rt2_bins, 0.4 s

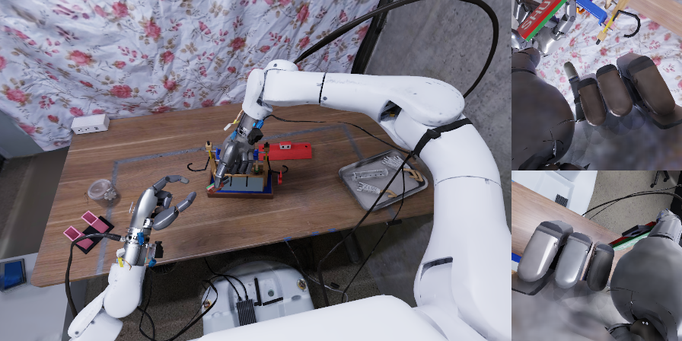R 416 61 271, -84 32 -43, -44 5 90, 80, tips -55 -111 238, -60 -209 243, -20 -140 138, -1 -142 133, 16 -150 128. L 404 148 301, 36 -88 -30, 93 36 5, 32, tips -86 140 213, -85 186 218, -43 153 124, -25 150 119, -9 162 112. Camera 41 38 878, 56 -10 -83, -18 -98 0

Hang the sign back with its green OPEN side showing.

0 124 116 120 146 95 171 93 128 128 128 128 128 128 128 128 128 128 128 128 128 128 128 137 141 129 103 151 105 162 128 128 128 128 128 128 128 128 128 128 128 128 128 128 128
